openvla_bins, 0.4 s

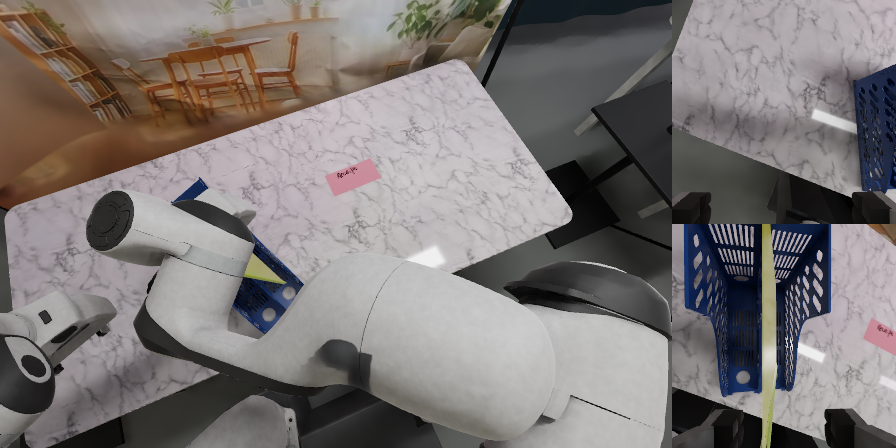R -210 53 656, 14 20 97, 64 -76 7, 45. L -450 219 609, 1 35 94, 72 -65 24, 78. Camera 986, 0 -35 -93

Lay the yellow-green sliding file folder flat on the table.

121 128 148 128 128 128 151 128 128 128 128 128 128 255
